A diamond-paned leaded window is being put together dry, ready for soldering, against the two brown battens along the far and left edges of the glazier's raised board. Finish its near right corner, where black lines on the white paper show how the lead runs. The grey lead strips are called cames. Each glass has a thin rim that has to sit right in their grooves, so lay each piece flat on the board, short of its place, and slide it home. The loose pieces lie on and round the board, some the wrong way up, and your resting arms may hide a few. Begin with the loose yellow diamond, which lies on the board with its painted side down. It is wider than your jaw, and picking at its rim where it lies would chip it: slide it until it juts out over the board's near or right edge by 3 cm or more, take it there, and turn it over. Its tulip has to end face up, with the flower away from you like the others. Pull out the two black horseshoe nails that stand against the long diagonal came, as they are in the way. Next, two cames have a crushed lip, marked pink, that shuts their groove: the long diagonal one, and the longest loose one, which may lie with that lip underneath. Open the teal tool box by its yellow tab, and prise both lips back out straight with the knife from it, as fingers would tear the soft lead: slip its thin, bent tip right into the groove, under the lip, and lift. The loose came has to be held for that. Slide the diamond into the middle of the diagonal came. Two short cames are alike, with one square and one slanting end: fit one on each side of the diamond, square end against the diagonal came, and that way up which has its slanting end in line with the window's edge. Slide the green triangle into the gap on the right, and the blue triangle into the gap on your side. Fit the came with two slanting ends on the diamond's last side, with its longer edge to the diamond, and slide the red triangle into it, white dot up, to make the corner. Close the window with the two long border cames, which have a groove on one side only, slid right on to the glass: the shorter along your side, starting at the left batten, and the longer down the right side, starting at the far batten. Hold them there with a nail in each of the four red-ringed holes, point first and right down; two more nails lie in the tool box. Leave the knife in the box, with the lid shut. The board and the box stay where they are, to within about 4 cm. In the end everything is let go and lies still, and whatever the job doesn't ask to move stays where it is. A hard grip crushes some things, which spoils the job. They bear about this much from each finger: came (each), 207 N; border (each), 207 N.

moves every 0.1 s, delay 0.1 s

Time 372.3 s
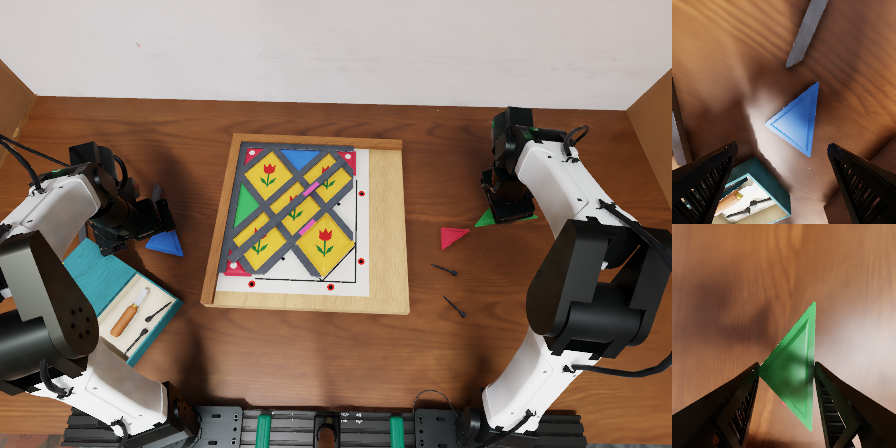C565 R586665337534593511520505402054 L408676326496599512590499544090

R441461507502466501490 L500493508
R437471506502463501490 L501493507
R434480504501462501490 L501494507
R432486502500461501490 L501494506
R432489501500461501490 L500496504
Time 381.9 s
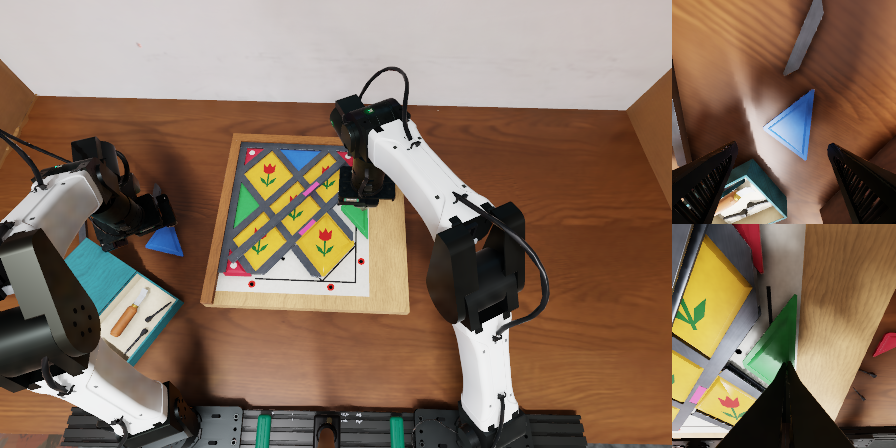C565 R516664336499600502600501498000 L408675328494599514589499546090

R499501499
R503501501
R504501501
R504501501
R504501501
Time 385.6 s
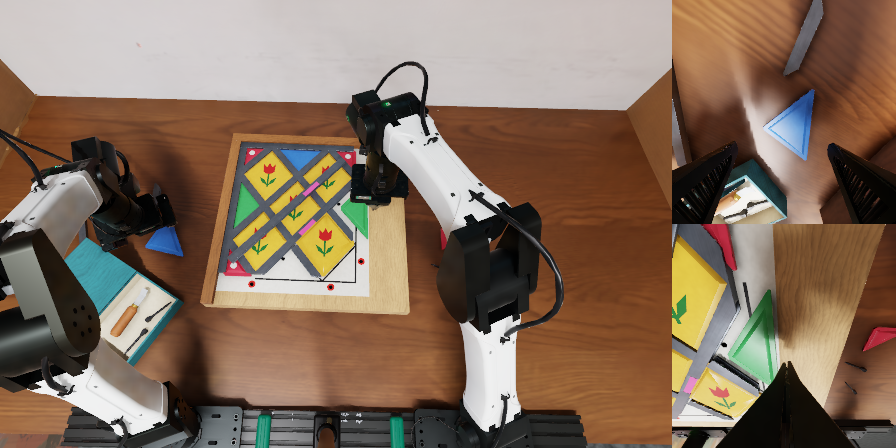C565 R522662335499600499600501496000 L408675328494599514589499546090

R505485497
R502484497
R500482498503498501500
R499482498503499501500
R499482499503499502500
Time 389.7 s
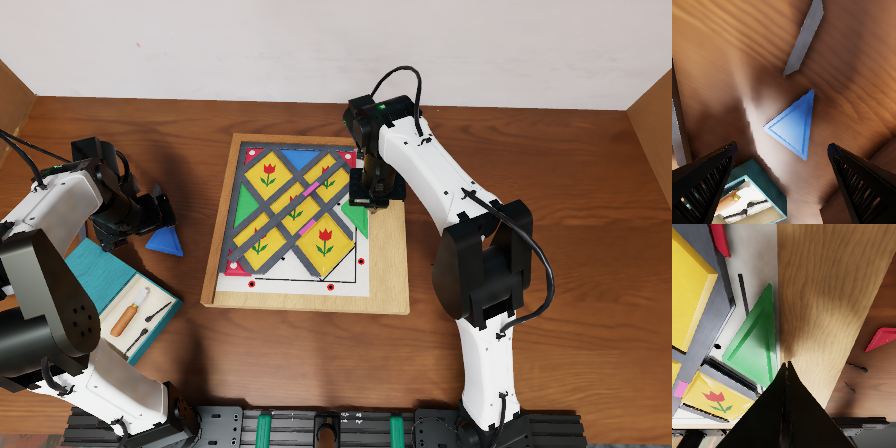C565 R521664334500600496600500499000 L408675328494599514589499546091

R492500502502501501500
R493500503503501501500
R491500504503501501500
R491500503503500501500
R490500503503500502500
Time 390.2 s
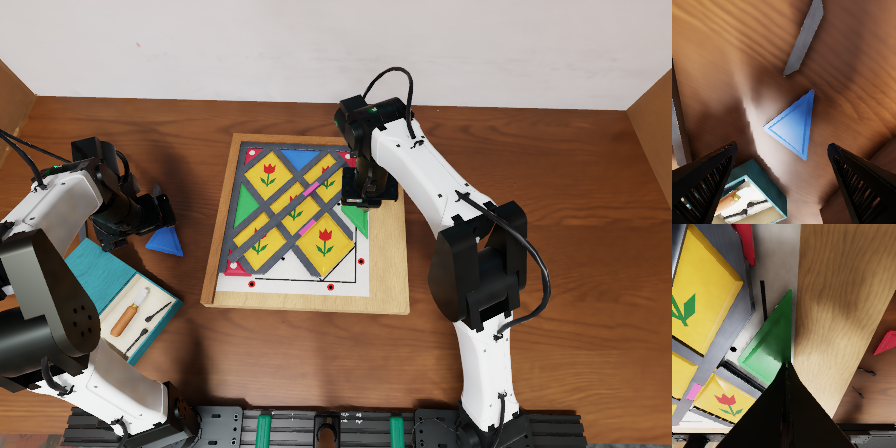C565 R518664335499600499600501498000 L408675328494599514589499546091

R487500503503500502500
R487500503503499502500
R487500503503499503500
R488500503502499503500
R488500503502499504500
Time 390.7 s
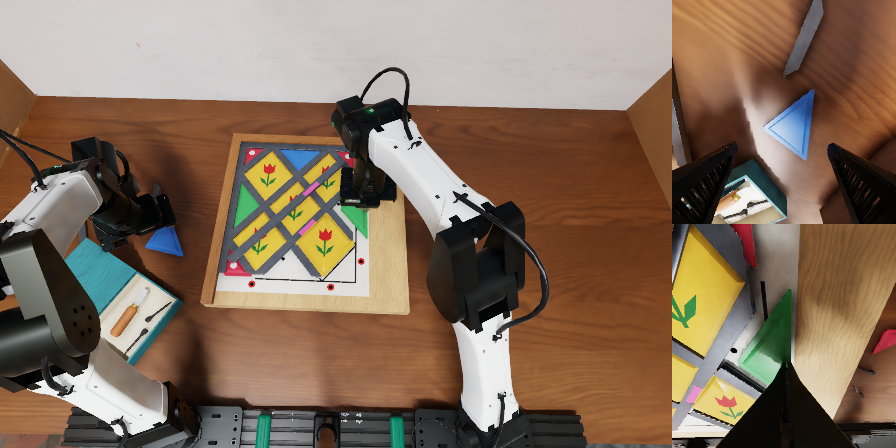C565 R518664335501600500600499497000 L408675328494599514589499546091

R488500503502499504500
R488500503502499504500
R488500502502499504500
R489500502502499504500
R489500502501499504500
R490500501501499504500
R490499502501499504500
R489498502501499504500
R489498502501499504500
R489498502501499504500
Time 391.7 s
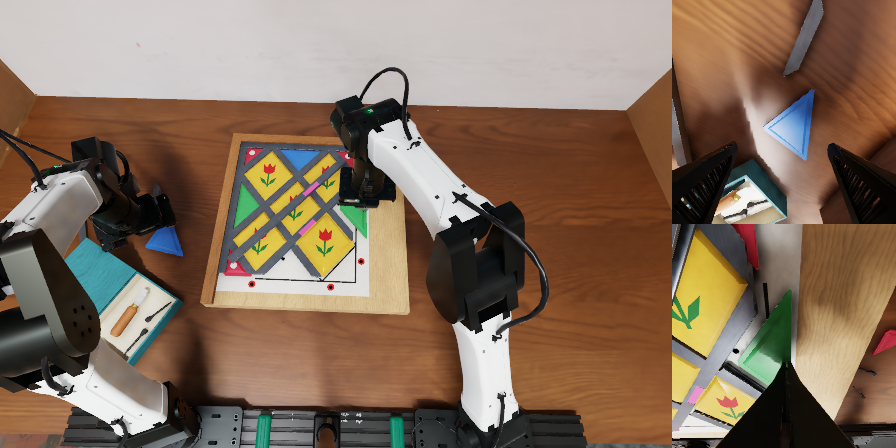C565 R517664335501600501600499497000 L408675328494599514589499546091

R491498501501499503500
R493499501
R495499501
R501499501
R505499503
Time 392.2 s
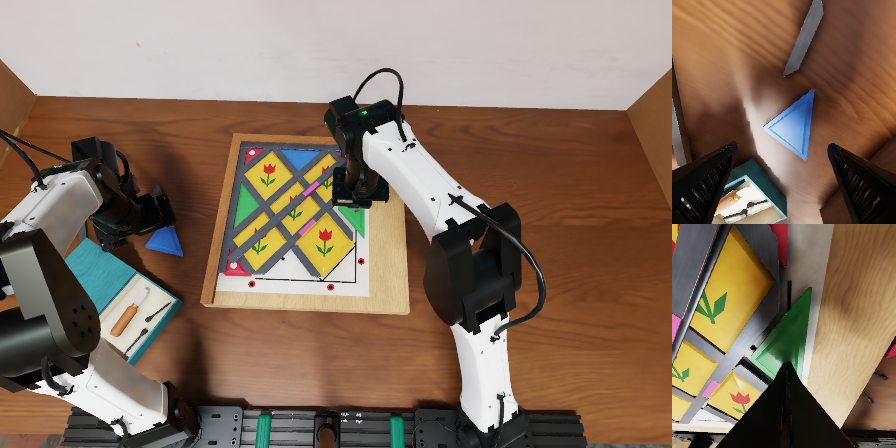C565 R513664335496600502600504499000 L408675328494599514589499546091

R506500503
R506500502
R504500501
R504500501
R504500501
R504501500
R504501500
R503501500
R503501500
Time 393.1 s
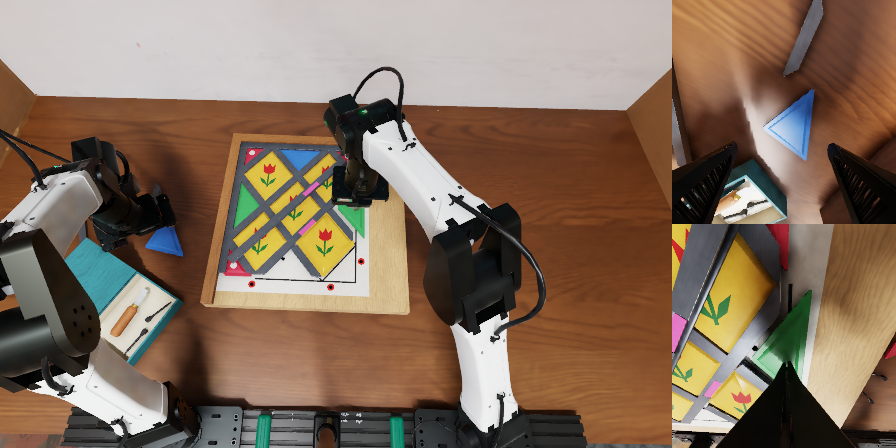C565 R513663335496600502600504499000 L408675328494599514589499546091

R502501500
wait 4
R498500500
R495500500
R493499501
R490499501
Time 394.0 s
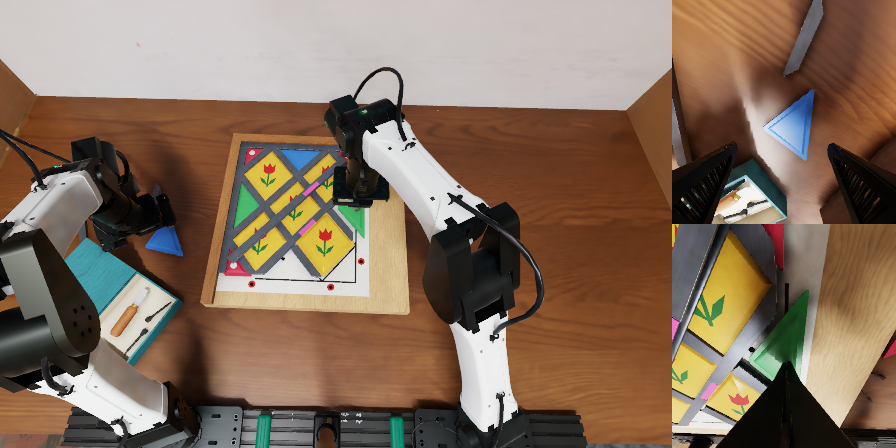C565 R513664336497600501600503498000 L408675328494599514589499546091

R491499500
R493499499
R493499499
R493499499
R493499499
R493499499
R494499499
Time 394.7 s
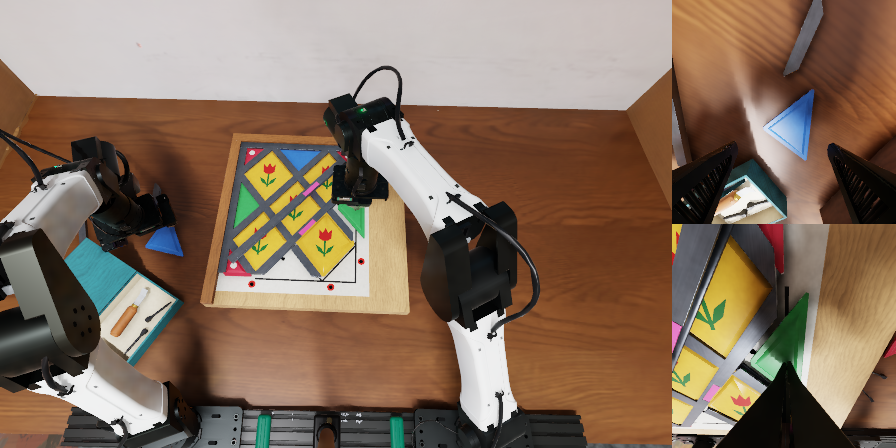C565 R513664336497600501600503497000 L408675328494599514589499546091

R495499499
R497499500
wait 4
R500498500
R500496500
R500496500
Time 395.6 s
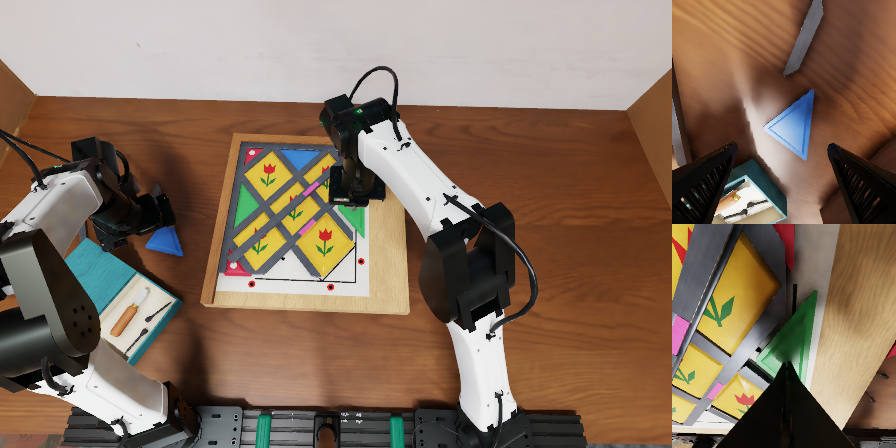C565 R512664336497600502600503498000 L408675328494599514589499546091

R501497499
R501481498503500502500
R501465498506500503500
R501465498506500503500
R500467499507500504500
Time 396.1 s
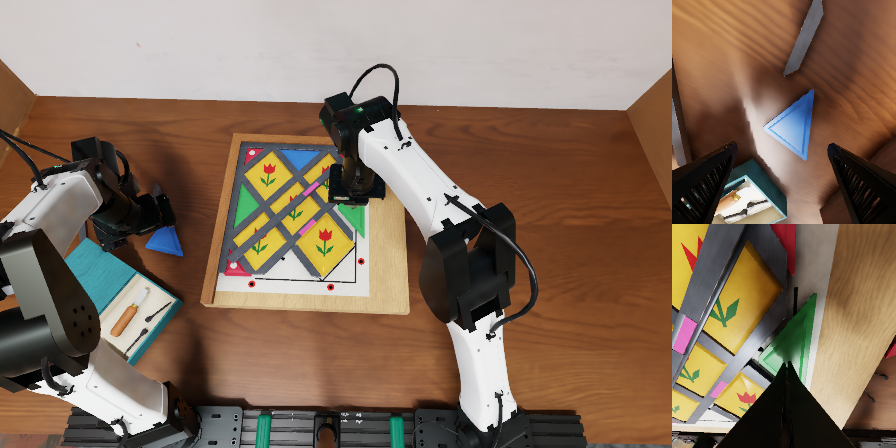C565 R511662336497600503600503498000 L408675328494599514589499546091

R509476500504500502500
R516486499501500501500
R520491498500500500500
R523493498499500499500
R524494497
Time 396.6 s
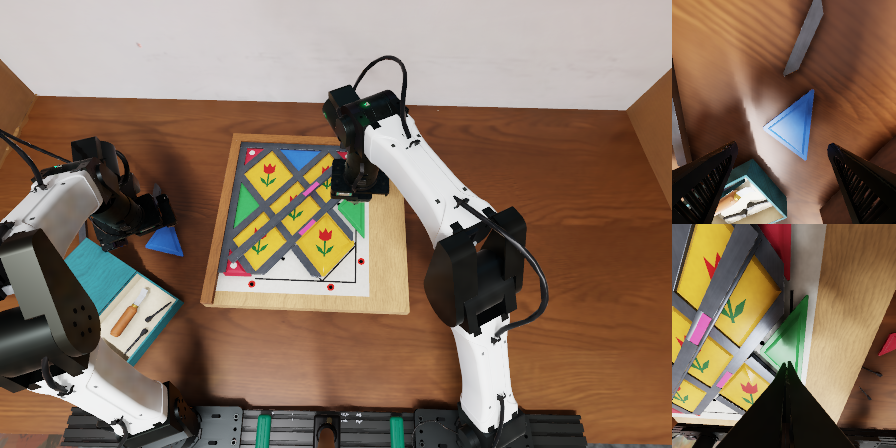C565 R513659336496600505600504498000 L408675328494599514589499546091

R521494496498499499500
R520494495
R519493496
R519494495498499500500
R518494496
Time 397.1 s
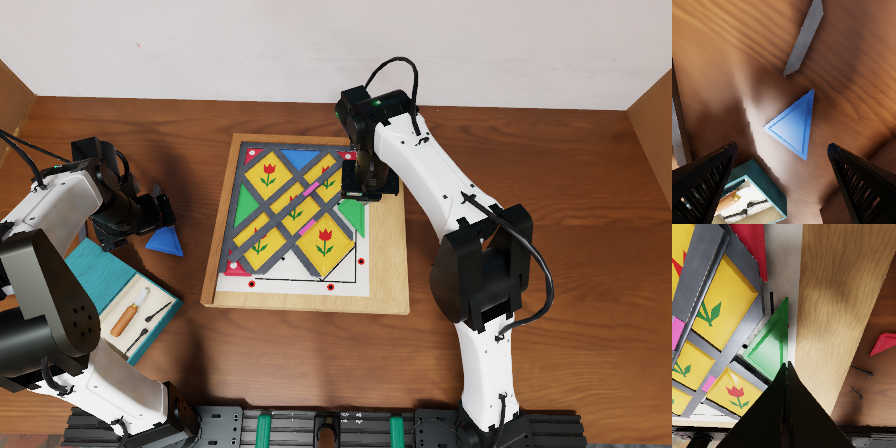C565 R517660337497600502600503498000 L408675328494599514589499546091

R515492495
R512492494
R510492494
R509491494
R509491494
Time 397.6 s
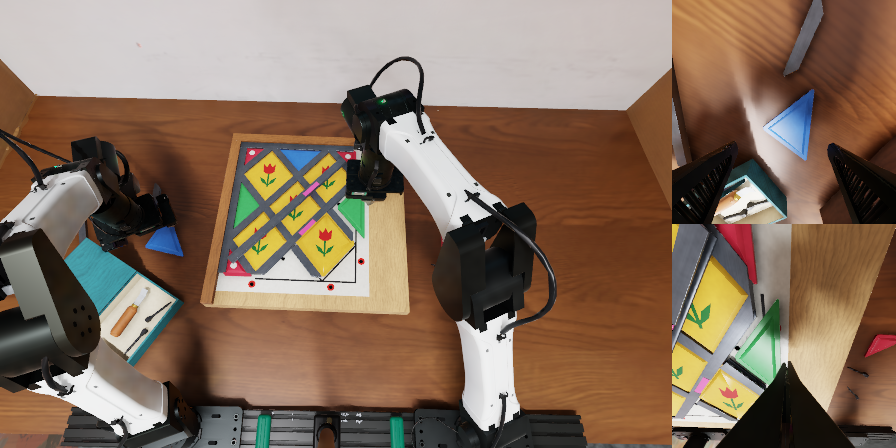C565 R519661337497600502600503498000 L408675328494599514589499546091

R509491494
R507491496
R504492498
R501496498
R500500498
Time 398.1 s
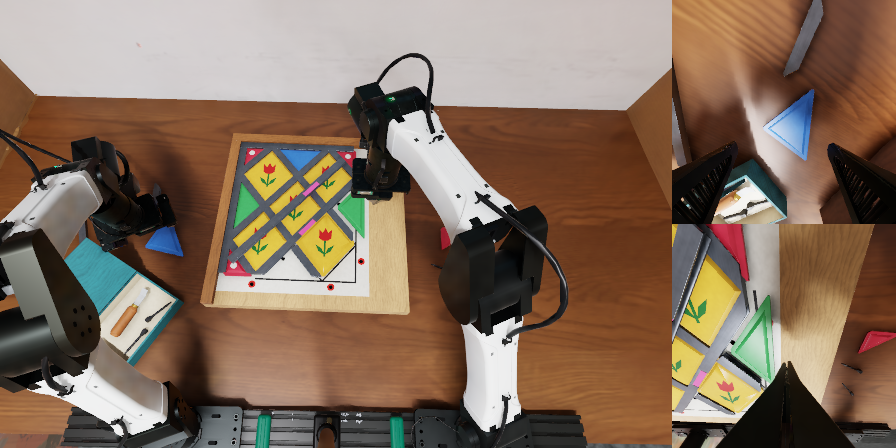C565 R522658336497600502600503499000 L408675328494599514589499546091

R500502498
hold
hold
hold
R499505501499501499500
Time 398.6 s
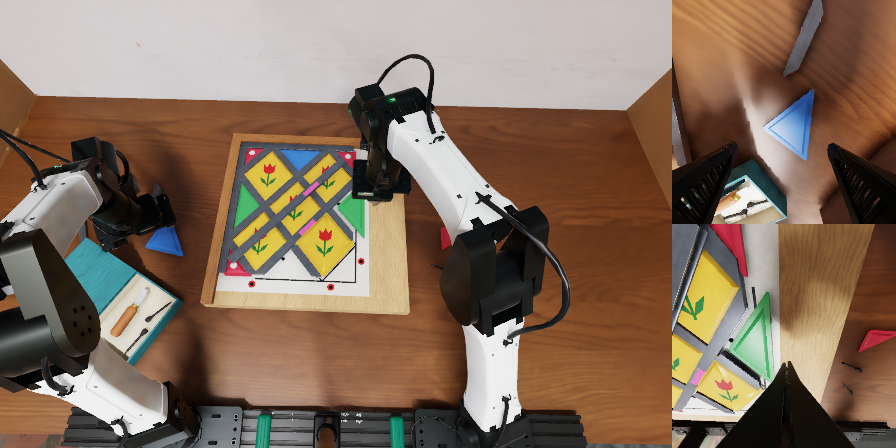C565 R522658336497600501600503499000 L408675328494599514589499546091

R498509501
R498511501498501498500
R498512500497500498500
R497514501497500498500
R496517502497500498500
R495520502496500498500
R495523501495500498500
R495521501496500498500
R495517502497500498500
R496514501497500498500
R496514501497501498500
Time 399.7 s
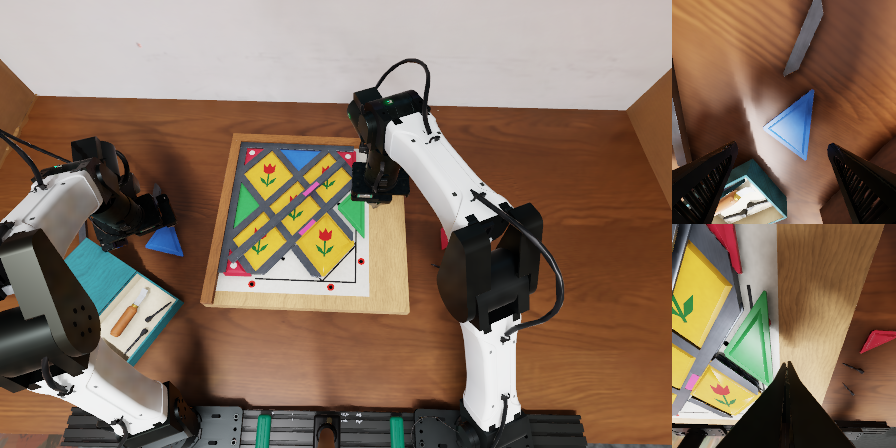C565 R522661335498600499600502499000 L408675328494599514589499546091

R495514502
R495513503
R496510502
R497504502
R497499502
R497499501
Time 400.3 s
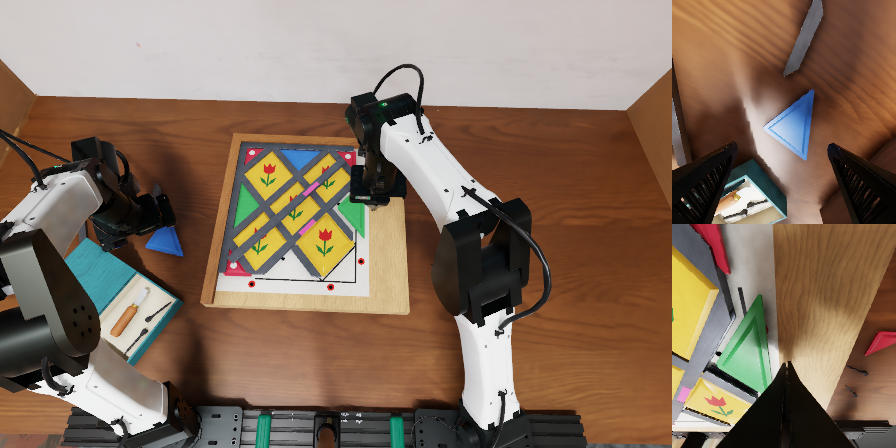C565 R522664336499600497600501497000 L408675328494599514589499546091

hold
hold
hold
hold
hold
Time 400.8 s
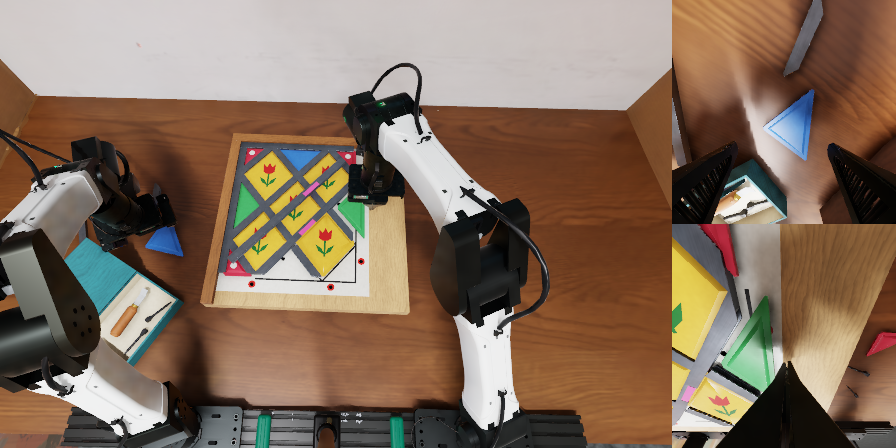C565 R521664336499600497600501497000 L408675328494599514589499546091

R496500500501499500500
R491500500502499501500
R493500499
R492500499
R492500500
R491500500502501501500
R491500501
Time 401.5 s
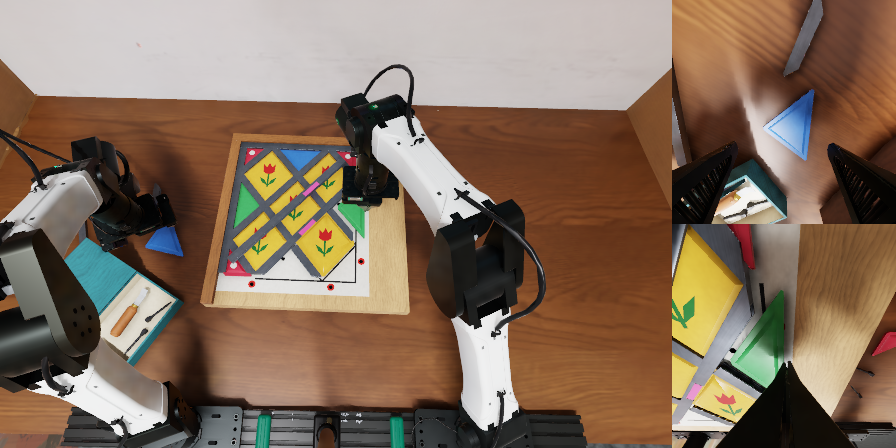C565 R518664335499600498600501498000 L408675328494599514589499546091

R491500501
R491500501502501501500
R491500501
R493500501
R494500501
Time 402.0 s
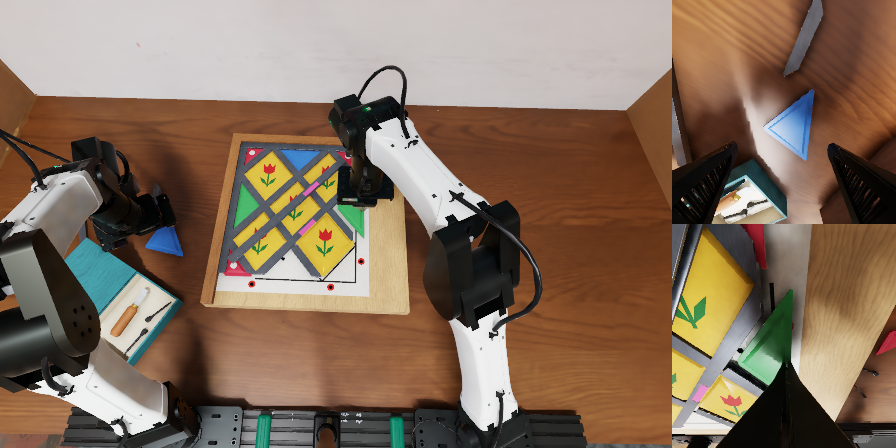C565 R516664335500600499600500497000 L408675328494599514589499546091

R493500501
R494500501
R494500501
R494500501
R494500501
R495500500
R495499500
R495498500
R495498500
R495498500
R495498500
R497498500
R498498499
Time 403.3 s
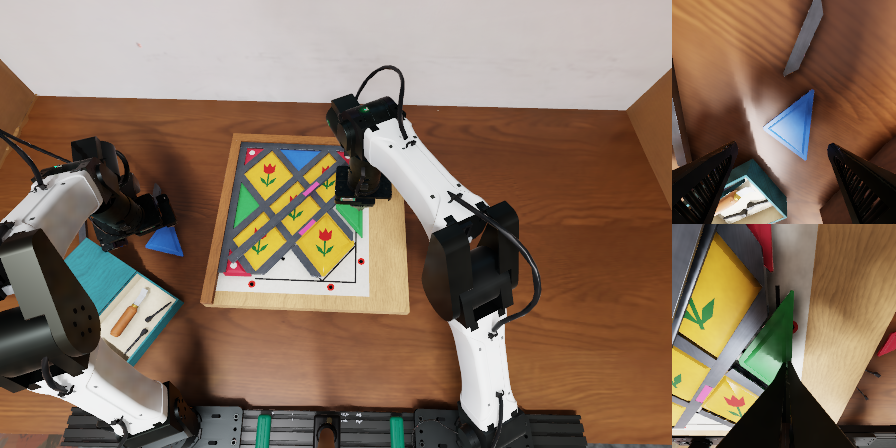C565 R515664336499600501600501497000 L408675328494599514589499546091

hold
R504499500
R506499501
R506499502
R506499501
R504499501
R504500500
R504500500
R504500501
R504500500
R503500501
R503500501
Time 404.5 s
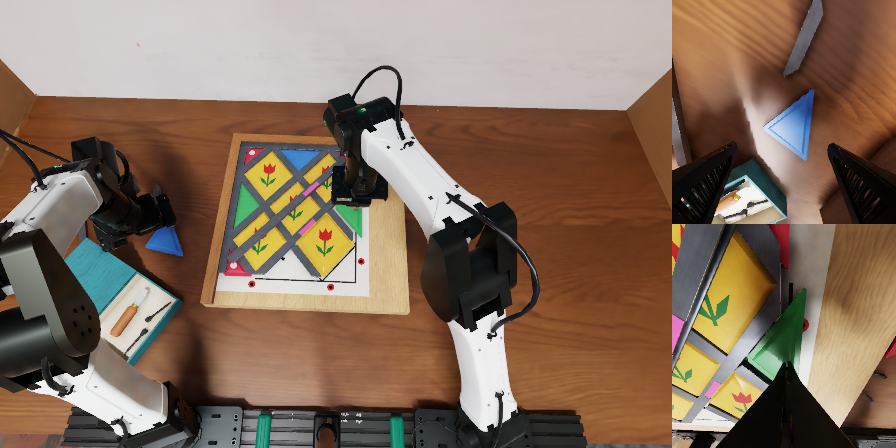C565 R513664335497600500600503498000 L408675328494599514589499546091

R502500501
hold
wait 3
R497500500
R495500500
R493500501
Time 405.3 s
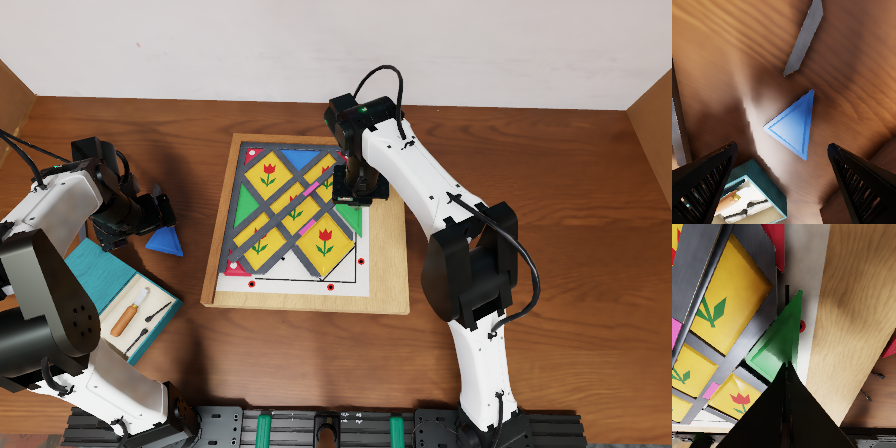C565 R513663336497600501600503498000 L408675328494599514589499546091

R490501500
R491504499
R493505498
R494504498
R494504497
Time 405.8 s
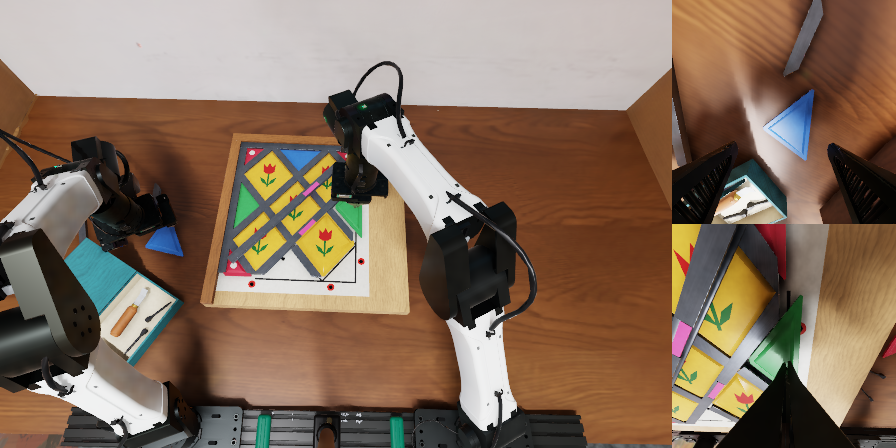C565 R513663337497600502600503497000 L408675328494599514589499546091

R494504498
R494503497
R495503497
R497501499
hold
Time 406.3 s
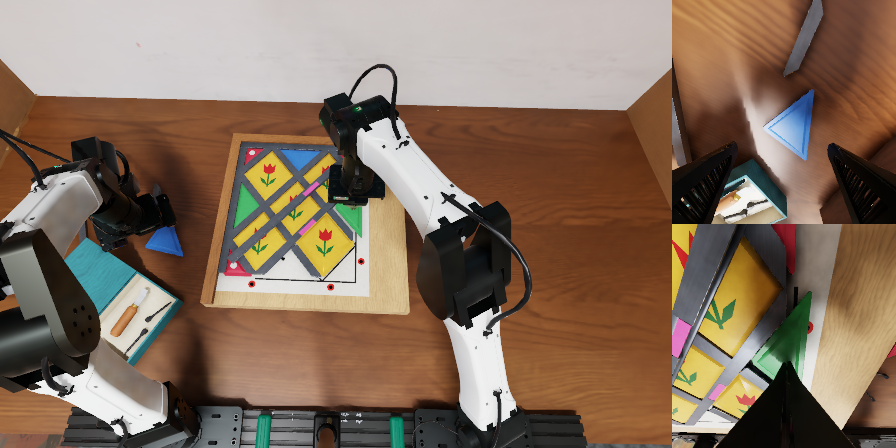C565 R511664336497600501600503497000 L408675328494599514589499546091

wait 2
R503495500
R506491500
R513491502500500500500
R519493503500499500500
R518494504
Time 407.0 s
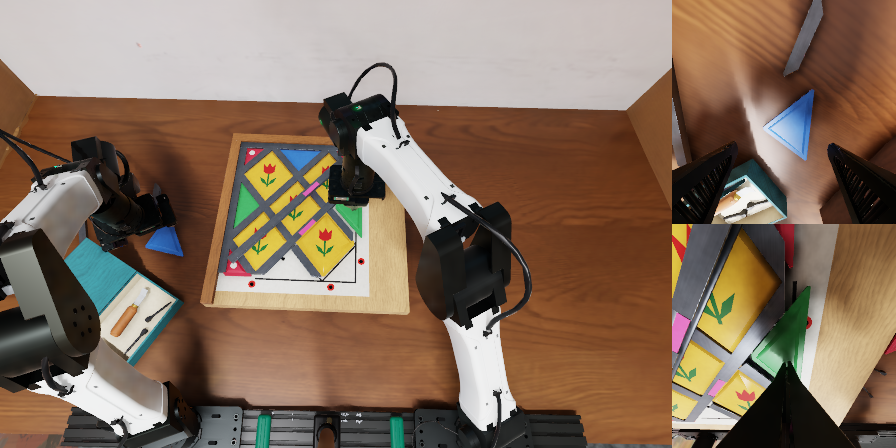C565 R512663335498600499600502498000 L408675328494599514589499546091

R522494503
R522494501499499500500
R522494499
R518492499
R512492498
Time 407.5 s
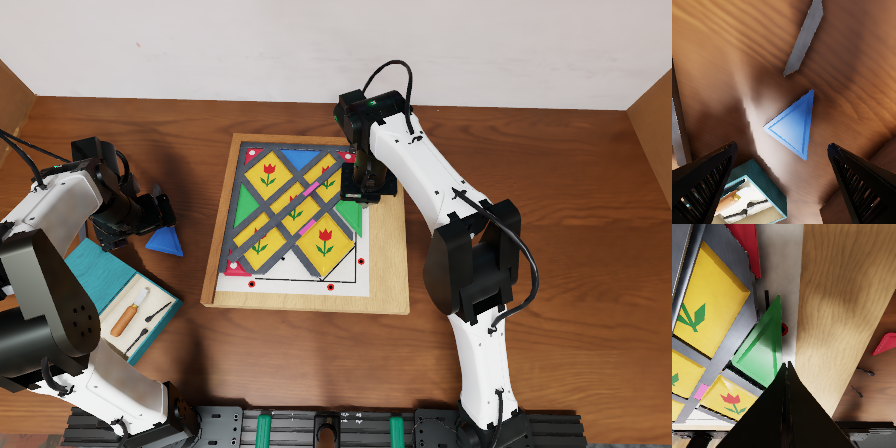C565 R518663337499600498600501497000 L408675328494599514589499546091

R509492497
R507495498
R506497498
R504498498
R503498501
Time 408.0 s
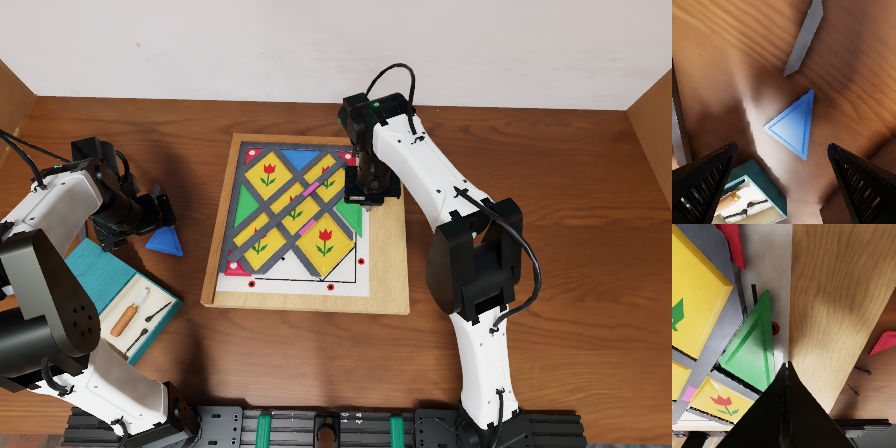C565 R519665335500600495600500498000 L408675328494599514589499546091

R501498502
R501498502
R501497501
R501497501
R501497501
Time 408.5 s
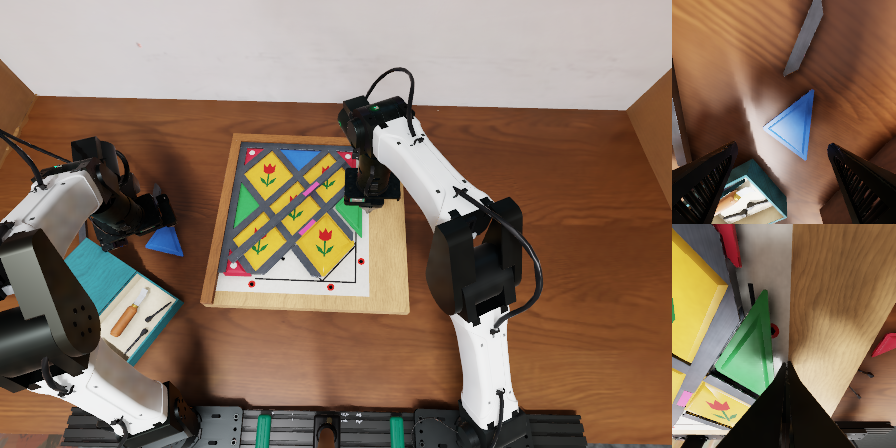C565 R519666335500600496600500498000 L408675328494599514589499546091

R501497501
R501497501
R501497501
R501497501
R501497501
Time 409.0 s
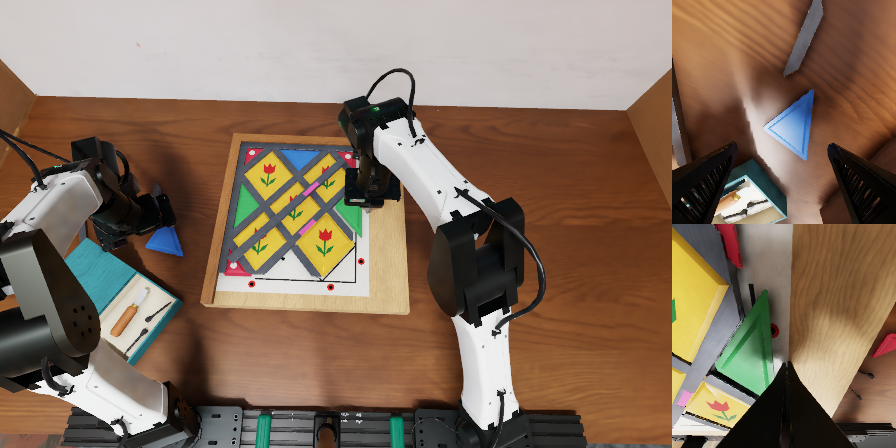C565 R519666336499600497600501498000 L408675328494599514589499546091

R501497501
R501497501
R501497500
R500497500
R500497500
hold
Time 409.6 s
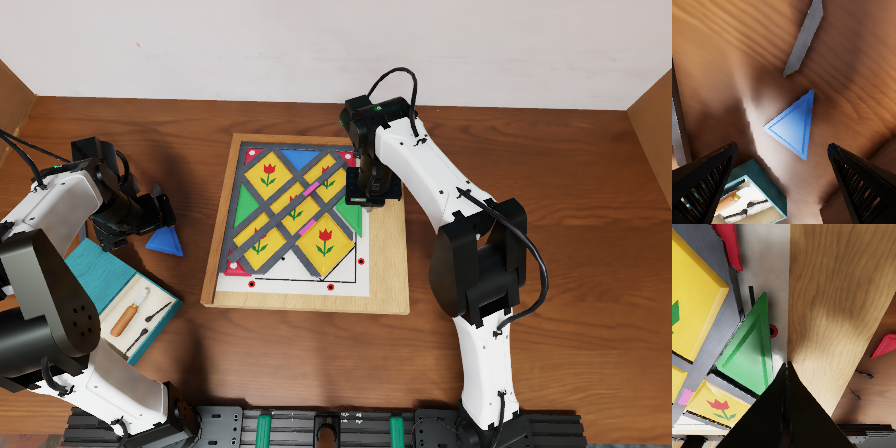C565 R520665336499600497600501498000 L408675328494599514589499546091

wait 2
R495500499
R491500499501500500500
R491500500
R489500500
R487500499502501501500
R485500500
R484501498
R484500497
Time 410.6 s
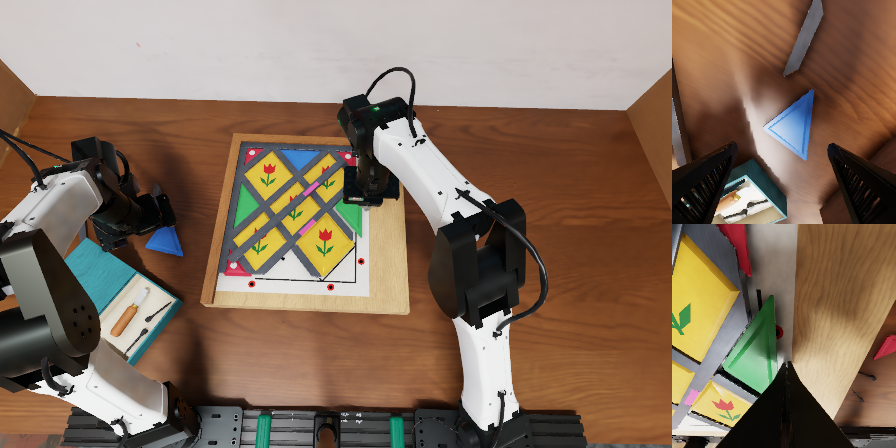C565 R518665336498600499600502498000 L408675328494599514589499546091

R484500498502500501500
R486500499
R488500499
R490501497
R491501497
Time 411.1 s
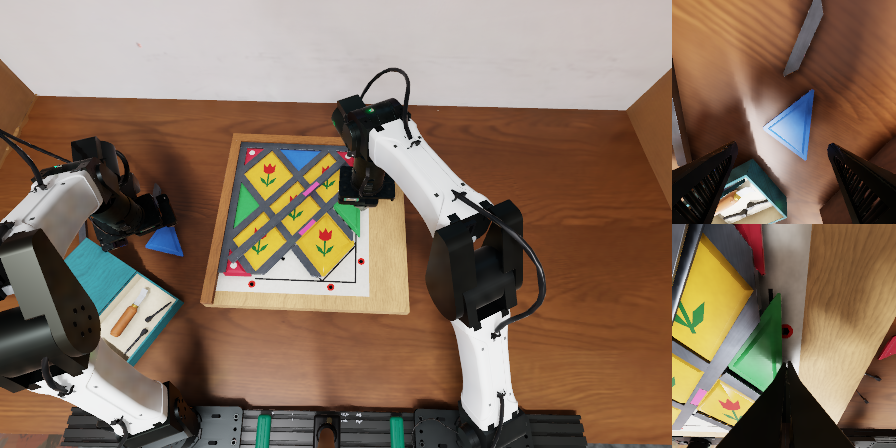C565 R516665336498600500600502498000 L408675328494599514589499546091

R491501497
R491501497
R492502497
R495502498
R497502498
R497502498
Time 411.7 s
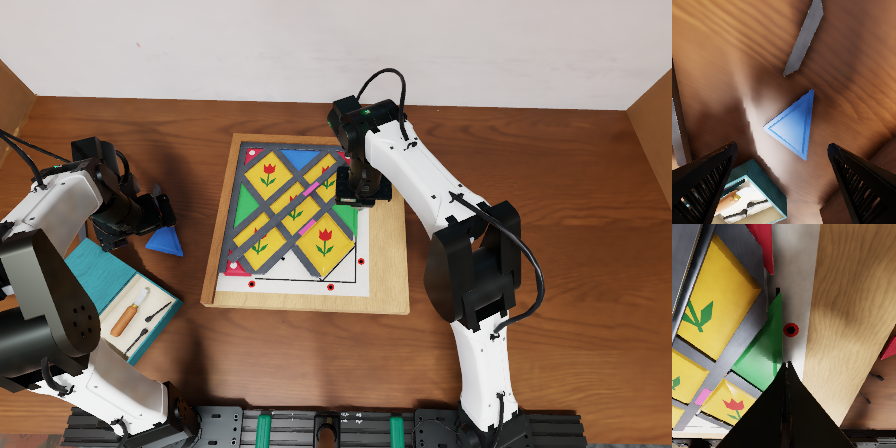C565 R515665336498600502600502497000 L409675328494599514589499546091

R497502498
R497502498
R497502498
R497502498
R497502498
R497502498
R497502498
R498502499
R498502499
R497502499
R498502499
R498502499
R498502499
R498502499
R505499499 L501501499493499497500
R511496500 L502502499487499494500
R511496499 L501505505484500492500
R510496499 L500509507484500491500
